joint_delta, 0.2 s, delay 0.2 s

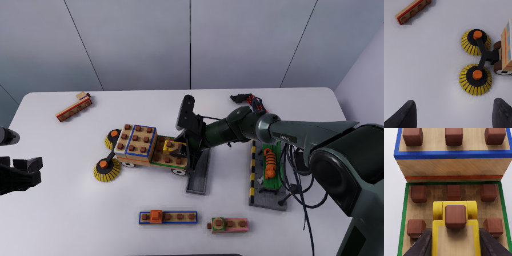R joints 27 114 -63 72 37 -112, 333 6 105, 13 70 -70, 98 -17 0, 31. L joints -2 37 -41 1 52 -1, 210 295 278, 70 -5 -72, -5 -100 2, 59. Camera 2 -33 704, 55 -1 -83, -2 -100 0

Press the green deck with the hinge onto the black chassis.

R501526517498472487469 L500500500500500500499
